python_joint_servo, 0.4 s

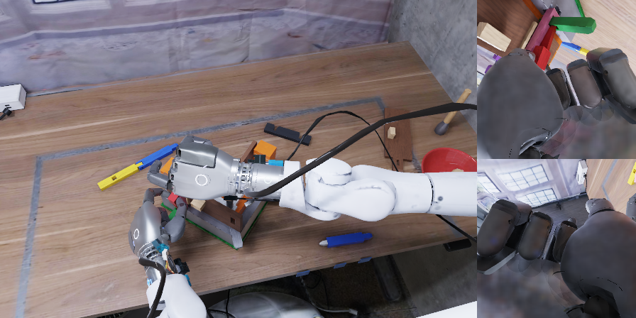R joints -9 -57 -76 -135 -86 -5 5, 453 131 294, 78 40 -48, 4 -80 -60, 25, tips -31 -140 247, -30 -176 249, -8 -135 151, 11 -139 143, 32 -146 135. L joints 86 12 22 -130 36 36 18, 475 140 135, 69 -51 -51, 60 80 1, 15, tips -19 155 237, -19 177 238, 0 141 147, 18 144 139, 35 150 128. Camera 48 86 883, 55 -12 -83, -21 -98 0
right.servo_j([-0.150, -0.992, -1.321, -2.349, -1.508, -0.093, 0.093])
right.gripper.move(0.025)
right.move_thumb(-0.031, -0.140, 0.247)
right.move_index(-0.030, -0.176, 0.249)
right.move_middle(-0.008, -0.135, 0.151)
right.move_ring(0.011, -0.139, 0.143)
right.move_little(0.032, -0.146, 0.135)
left.servo_j([1.502, 0.209, 0.376, -2.275, 0.632, 0.631, 0.314])
left.gripper.move(0.015)
left.move_thumb(-0.019, 0.155, 0.237)
left.move_index(-0.019, 0.177, 0.238)
left.move_middle(0.000, 0.141, 0.147)
left.move_ring(0.018, 0.144, 0.139)
left.move_little(0.035, 0.150, 0.128)

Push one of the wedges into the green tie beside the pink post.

right.gripper.move(0.024)
left.servo_j([1.498, 0.206, 0.373, -2.252, 0.625, 0.617, 0.324])
left.gripper.move(0.000)
left.move_ring(0.018, 0.145, 0.138)
